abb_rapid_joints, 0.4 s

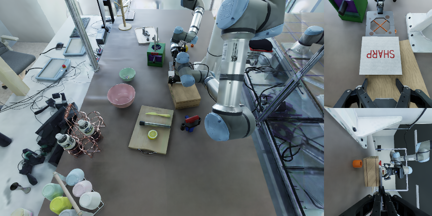R joints 18 -69 93 -158 256 103, 297 -22 95, -2 100 0, 2 0 100, 6. L joints -25 -95 -119 -113 -110 12, 289 244 94, 0 -22 -97, -100 -3 0, 88. Camera 397 1114 1000, 1 -59 -81, -100 -2 1
T_ROB_R: MoveAbsJ [18.5,-69.2,93.0,-157.8,256.1,103.2], vmax, fine, tool0;
T_ROB_R: g_MoveTo 5.6;
T_ROB_L: MoveAbsJ [-24.9,-95.0,-118.7,-113.1,-109.7,12.3], vmax, fine, tool0;
T_ROB_L: g_MoveTo 87.8;

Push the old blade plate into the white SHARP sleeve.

T_ROB_R: MoveAbsJ [17.4,-63.5,90.1,-160.7,256.9,102.4], vmax, fine, tool0;
T_ROB_R: g_MoveTo 0.2;
